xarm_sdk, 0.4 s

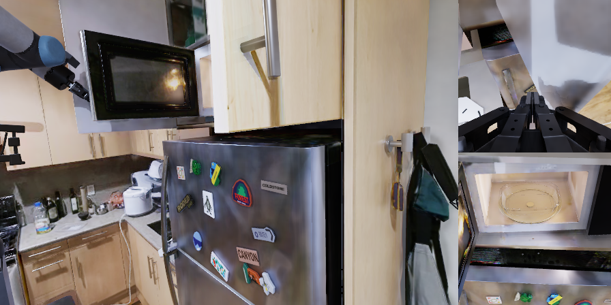R 356 266 91, 67 -32 -67, -43 -90 1, 1. Camera 102 -634 -3, 69 71 -13, 71 -70 -6
arm.set_servo_cartesian([355.7, 266.2, 91.2, 179.5, -47.7, -25.0])
arm.set_gripper_position(13)

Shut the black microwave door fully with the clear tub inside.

arm.set_servo_cartesian([351.7, 232.4, 91.5, 179.8, -47.1, -24.5])
arm.set_gripper_position(2)
